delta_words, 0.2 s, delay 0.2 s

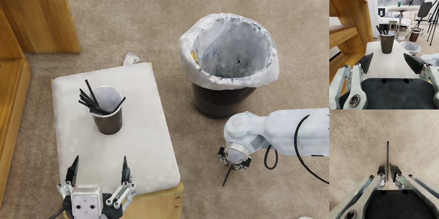R 205 1119 467, 6 99 11, 90 0 -44, 14. L -111 650 287, 0 23 97, 100 0 0, 84. Camera 1138, 0 86 52, 100 0 0

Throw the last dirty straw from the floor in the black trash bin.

R down 7 away 1 tipaway 0 open 1 L right 0 open 1
